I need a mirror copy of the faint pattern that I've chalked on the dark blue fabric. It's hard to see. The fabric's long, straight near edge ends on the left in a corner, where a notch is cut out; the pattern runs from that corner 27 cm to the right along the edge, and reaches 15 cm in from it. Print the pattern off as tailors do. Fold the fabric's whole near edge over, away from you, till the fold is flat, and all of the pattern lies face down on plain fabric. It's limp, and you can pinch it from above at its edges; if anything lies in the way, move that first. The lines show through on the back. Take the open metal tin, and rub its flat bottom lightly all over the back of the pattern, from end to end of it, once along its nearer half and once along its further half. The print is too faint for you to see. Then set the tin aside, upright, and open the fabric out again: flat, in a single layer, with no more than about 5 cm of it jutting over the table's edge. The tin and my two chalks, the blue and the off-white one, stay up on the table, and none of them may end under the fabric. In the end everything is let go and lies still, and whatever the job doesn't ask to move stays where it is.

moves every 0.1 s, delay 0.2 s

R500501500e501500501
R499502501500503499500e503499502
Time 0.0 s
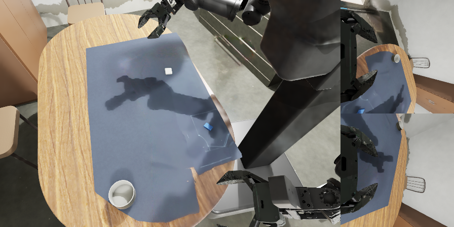C555 R463637454430556456446499584095e583595441 L526640274420559511512499599095e650571304

R498506502499506499500e507497504
R499509501499508498500e510496507
R503515502500510495500e512494508
R507520500500510494500e514493510
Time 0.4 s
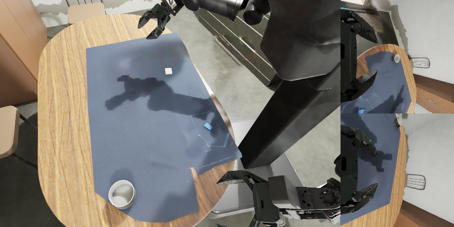C555 R462638455428557461453500588095e585595442 L526640274420559511512499599095e650571304

R513526498500511492500e515492511
R521532497501511489500e516491511
R528534495502510487500e516490511
R535537494503509486500e516489511
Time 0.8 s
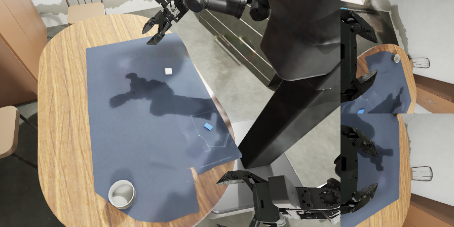C555 R464646456427562472467504594095e589593445 L526640274420559511512499599095e650571304

R540536493504507486500e516489511
R544534492505505485500e515489510
R543529492505504486500e512490509
R538523493505502489500e511492507
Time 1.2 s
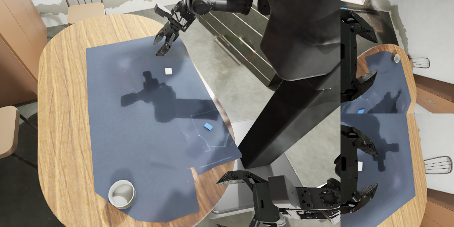C555 R479662455439578487484504599095e596588449 L526640274420559511512499599095e650571304

R531517495504501491500e508493505
R520510496502500494500e505496503
R507503498e502498501
hold
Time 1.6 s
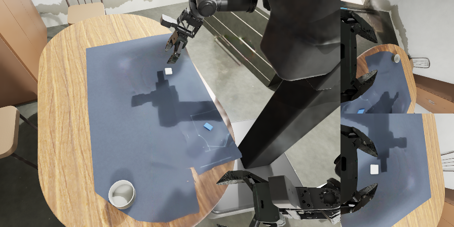C555 R493671452451587494488500599095e599585452 L526640274420559511512499599095e650571304

hold
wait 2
R502507500500500501493 L503506513499503499500
R504515500500500501493 L505511526499505498500
R509520500499500499487 L508515534500506497492e509485482
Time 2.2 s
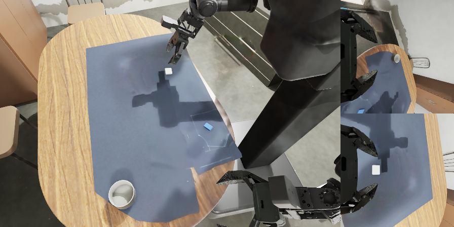C555 R494672452452587494488500599094e600585452 L526640275420560511513500599095e650570303

R508520499499500499489 L508514535499507497492e508483474
R507519499500501499486 L510516536499508496489
R507520498499501500490e499497506 L509515536500507496492
R505519498499500500487e498496508 L508514535500506497492e501493483
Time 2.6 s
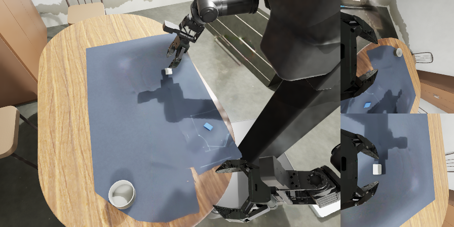C555 R496679453451587494487499599082e600585452 L528646287424563516521501598089e652566298

R508520502500499499490 L508514534499506497495e500494481
R504511500500500500493 L510515536499508496493
R502504499 L509515535500507497495
L507513534500506498493
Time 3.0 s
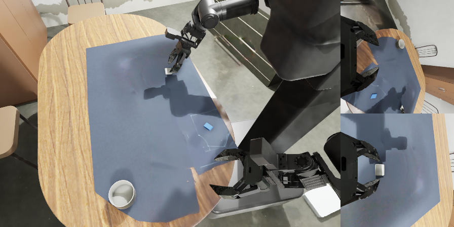C555 R498686452451587494488500599069e600584453 L531651300428566521530502595079e652565293

Re498497508 L506513533499506497495
Re498496509 L505513533499507497493e493507493
L504512534499507498495e493508493
L505513533499506498492
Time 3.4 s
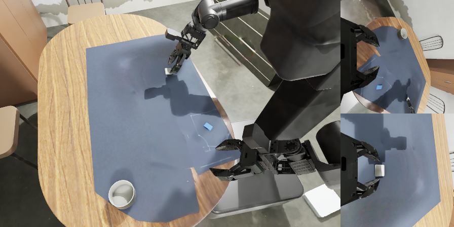C555 R498686452451587494488500599067e600584454 L535657313434570527539501592072e651566292

L505513534500506497494
L505513534499507497492
L504512533499507498495
L505513534499506498493
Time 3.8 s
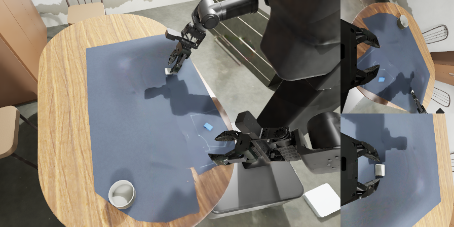C555 R498686452451587494488500599067e600584455 L538663327439573531547501588064e648570291

Re498497507 L505513533499506498495
Re498497507 L505512534500506498493
L504513533499506498495
L504513533499507497493
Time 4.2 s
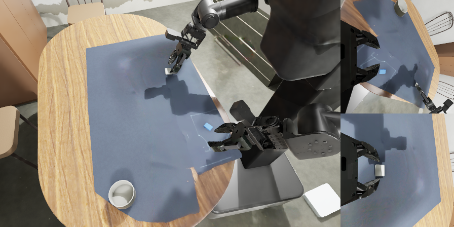C555 R498686452451587494488500599067e599583456 L540668340445576535555501583057e645574292

L504513534499507497494
L501507520500504499500
L501508517
L501513516499502500500
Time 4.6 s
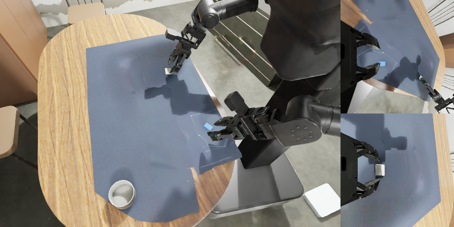C555 R498686452451587494488500599067e599583457 L543674352451578539562500578050e641580295

L502514518
L499507509
L499507506e492506496
L499508506e491507496
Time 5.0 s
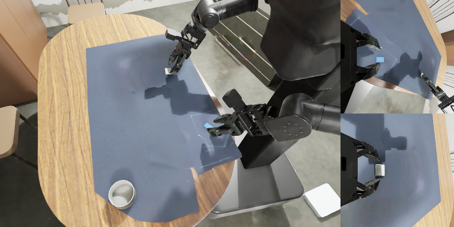C555 R498686452451587494488500599067e599583457 L544678358453579539564500577049e638582298

L500509506
L499507505
Re498498505 L499506505
Re498498505 L499505504
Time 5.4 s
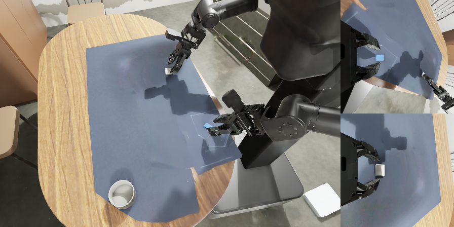C555 R498686452451587494488500599067e599583457 L544681360453579539564500577049e636584297

L499505504
L498505504e493505496
L499504504e493505494
L499502501
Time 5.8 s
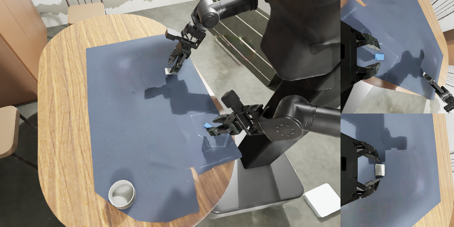C555 R498686452451587494488500599067e599582458 L544684362452579539564500577049e635585298

hold
hold
hold
hold
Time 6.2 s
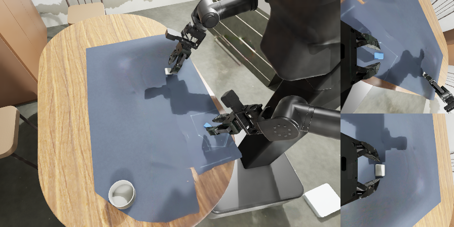C555 R498686452451587494488500599067e599582458 L544684363452579539564500577049e634586297

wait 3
R498501500 L500501500
R497502500 L499502500
R496502499 L499503500
R495502499 L499503501
R497502500 L499502501
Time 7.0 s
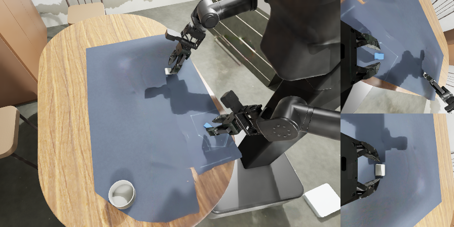C555 R498687452452587494488500599067e598582458 L544685362452579539564501577049e633586297

R498502500 L499502501e495502495
R498502500 L499502501e495503494
R498502499 L499502500
R498502499 L499502501
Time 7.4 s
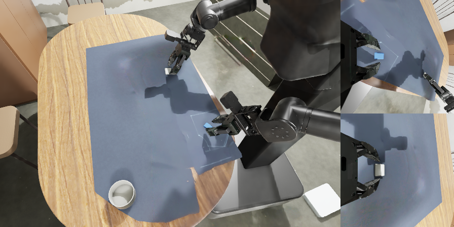C555 R497688452452587494488500599067e598583458 L544686363452579539564500577049e632587296

R499502499 L499502501
R499502499 L500502500
R499502500 L499502501
R498502499 L499503501
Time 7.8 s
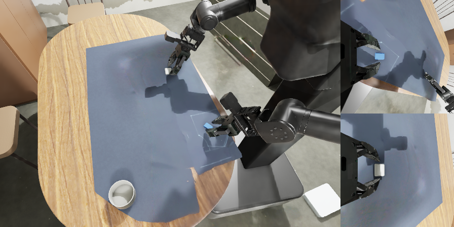C555 R497689452451587494488500599067e597583458 L544687362452579539564501577049e632587295

R498502499 L499502501
R499503499 L500503500
R500500500 L500500500
R500500500
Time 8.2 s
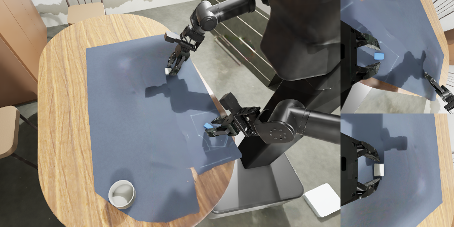C555 R497690452451587494488500599067e597583458 L544688363452578540564501577049e631587295

hold
hold
R500496500500500500491 L500498500500500500490
R500493500500500500491 L500496500500500500490
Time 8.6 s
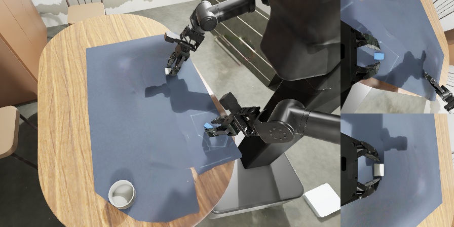C555 R497690452451587494488500599067e597583458 L544688363452578539564500577049e631587296

R499494500500500501471 L500496501500500500469
R499497501500500501475 L502498501501500500474
R500499501500500500482 L503500501501500500482
R499499501500500500488 L503501501500500500490
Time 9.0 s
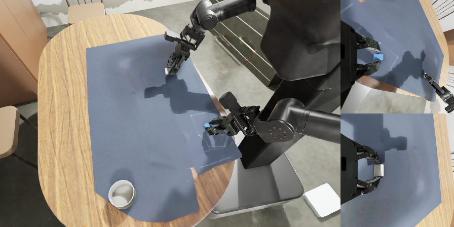C555 R497688452451587494488500599052e597583458 L543687363452578539564501577031e631587295

R499499500500500500488 L503501500500500500490
R499499500500500500488 L502500501500500500490
hold
hold
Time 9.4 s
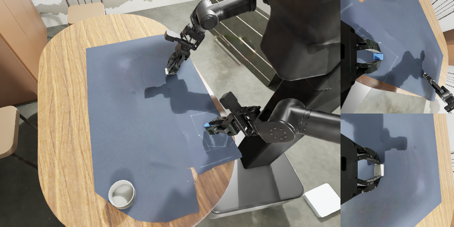C555 R497688452451587494488500599049e597583458 L543687363451578539564501577027e632587295

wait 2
R492489496 L498489492
R485478493 L495478485
R472481489 L489482474
R468491486 L488492469
R466497482 L487499463
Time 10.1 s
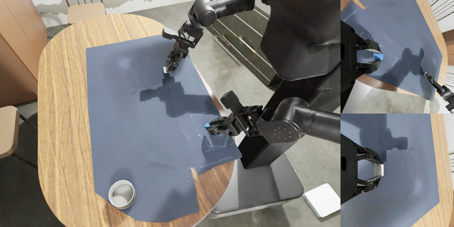C555 R493683450452587494488500599049e595584458 L542682359452578540564501577027e633585292

R465499482 L486499465
R465499482 L486499465
R465499481 L485498465
R465499481 L484498464
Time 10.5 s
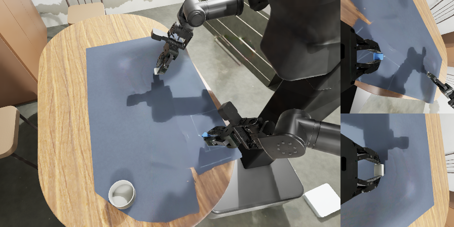C555 R481682445452587494488500599049e585589456 L539681346452578540564500577027e632584285

R465499481 L483498463
R465499481 L483499463
R465499481 L483499463
R465498481 L483499463
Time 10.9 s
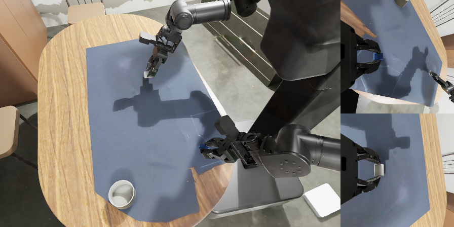C555 R468682438451587494488500599049e573593451 L534681332452578540564500577027e630582279

R466498481 L483499463
R466499481 L483499463
R466499481 L483498463
R465499481 L483498463
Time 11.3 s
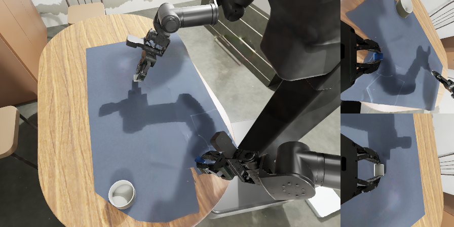C555 R456682432451587494488500599049e561594447 L530681320452578540564500577027e628581274

R465498481 L483498463
R466498480 L483498463
R465498480 L483498463
R467498480e465488488 L483498465
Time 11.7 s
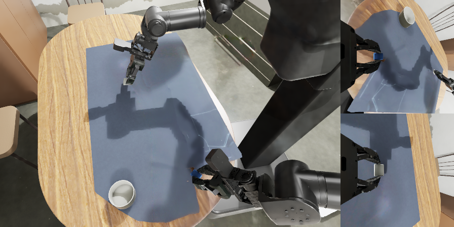C555 R442682425451587494488500599049e546593440 L524681305452578540564500577027e624579268

R471497482e468487490 L484498469e490502496
R478498490 L487498476e492503498
R483502493 L489501482
R487506491 L491504486
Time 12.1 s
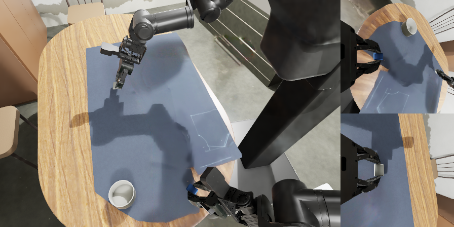C555 R430682419451587494488500599049e534589435 L520681292452579540564500577027e621579265

R490507491 L492504487
R492504493 L493502491
R495504494 L494503494
R497506495 L494504496
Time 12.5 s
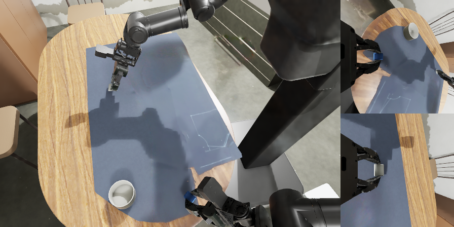C555 R425684417451587494488500599049e528586431 L518683287452579539564501577027e618580265

R498507496 L495504497
R498507496e491494500 L495504498
R497506496e491493500 L495504497
R498505502 L495503497
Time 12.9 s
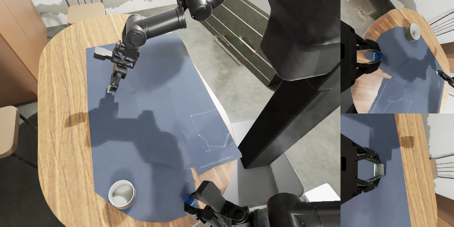C555 R423686415451587493488501599049e525585429 L517686285452579539564501577027e617581265

R499502501501500500517 L496500499500500500519
R500501499500500500517 L497500499500500500519
R500501498500500500514 L497499499500500500514
R500501498500500500507 L497499500500500500506
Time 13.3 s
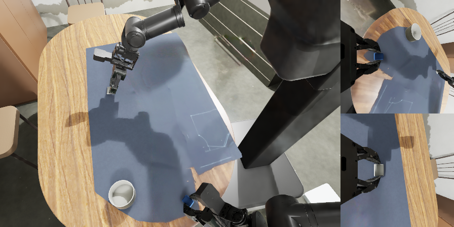C555 R423688415451587494488500599055e522583429 L517687285452579539564500577034e616582265

R501501498 L498499501
R501501498 L498499501
L498499501
hold
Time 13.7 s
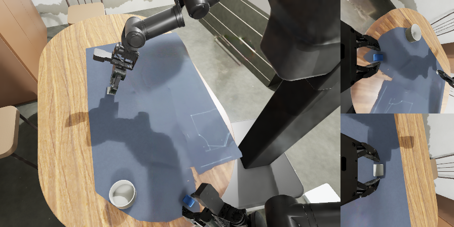C555 R422688415451587494488500599065e522583429 L517687284452579539564500577044e615582265

hold
hold
hold
hold
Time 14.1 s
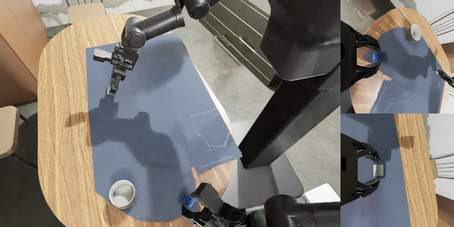C555 R422688415451587494488500599065e522583429 L516687285452579539564500577044e615582265

hold
hold
hold
R501490500 L501486501
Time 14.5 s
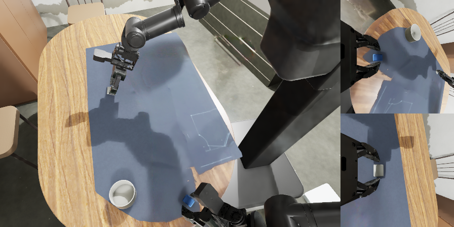C555 R422688415451587494488500599065e523583429 L516687285452579539564500577044e616582265

R501481501 L503472503
R502477504 L512476510499503500500
R506479507501499500500 L521486519498506499500
R513486509503496499500 L526496524498507497500
R516490511504495499500 L527501526497507497500
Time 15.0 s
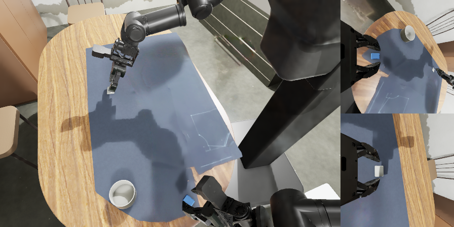C555 R424681414451587494488500599065e526585433 L518678288453579540566502575044e619578263

R519494512504494499493 L527503527497507497500
R520496512504494498493 L528502528498507497500
R521496512505494498491 L527502527498507498495
R520495511505494499494 L528503528498507497495
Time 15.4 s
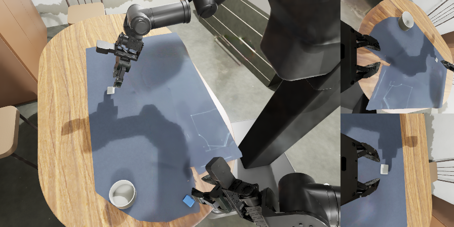C555 R431677418453588495480495598062e532587440 L527677298459582541573503568044e623575262

R521496511505494499493 L528503528498507497495
R522496512505495498495 L526502528497508498500
R521496511504495498494 L527502527497508497500
R520495511504494498495 L527501528498507497500
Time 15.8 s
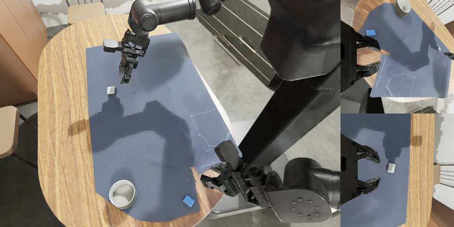C555 R439675422456590497472489595054e537587446 L536678308465584541580503560040e625573262

R521496512505494498494 L527501528498507497500
R521496511505494498495 L527502528498507497500
R521496510504494498493 L526502528498507498495
R521495511504494498495 L525501528498507498495
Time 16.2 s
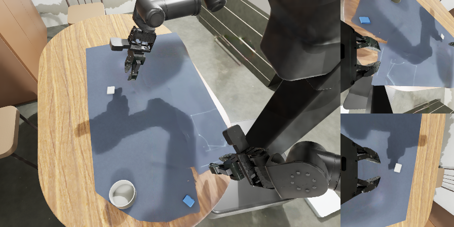C555 R447673426458591500464484592048e542587452 L546678319473587540586503552039e626573262

R521495511505494498493 L524500529498507498495
R521496511505494498495 L523500529498507498500
R521496510504494498493e508489520 L523500529498508497500
R521496511504494498495e507488521 L523500529498508497500
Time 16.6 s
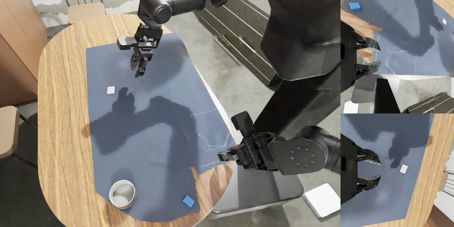C555 R455672429461592502456479587042e546585458 L556679329479590539590503543034e627574264

R512497510503496499500 L513499519500504499500e503505508
R511497508503497499495 L512501517500503499500e504504508
R513497506503497499500 L515503514498504498500
R513497506503496499500 L518503518499505498500
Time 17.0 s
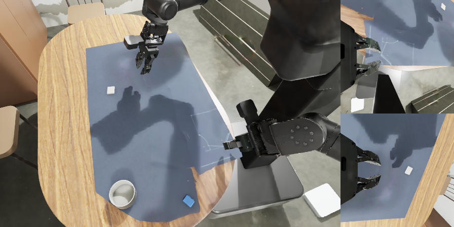C555 R462670433462592504450476583037e549582464 L562679338484591538594502535033e626577267

R508498504502498499500 L509502510
R507498504501498499500 L507506506
R507498503501498500500e499491510 L505509504499501499500
R507498505502498500500e498490510 L505509505
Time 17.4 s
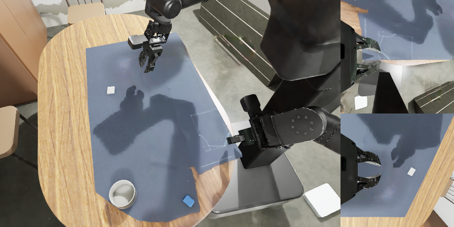C555 R466670435463593505447474581034e550580467 L567680343488592538595501530033e627578269

R505498505 L504507504500502499500
R503498503501499499500 L504506503
R504499503501498499500 L503506503
R504498503 L503506503499501500500
